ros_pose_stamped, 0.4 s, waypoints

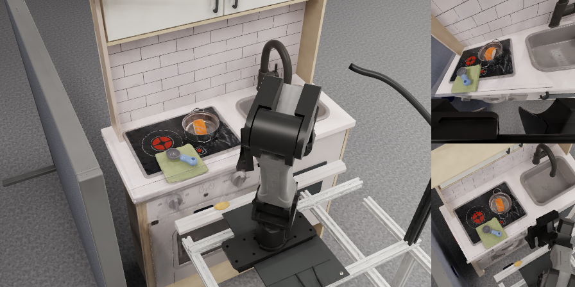R 209 -78 22, 75 19 -63, 1 -96 -28, 74. Camera -495 382 847, 66 -34 -67, -45 -90 1
pose: {position: {x: 0.2090, y: -0.0779, z: 0.0220}, orientation: {x: -0.902, y: 0.054, z: -0.410, w: 0.128}}
gripper: {position: 0.0740}

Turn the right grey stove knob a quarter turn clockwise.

pose: {position: {x: 0.2094, y: -0.0848, z: 0.0242}, orientation: {x: -0.904, y: 0.053, z: -0.410, w: 0.109}}
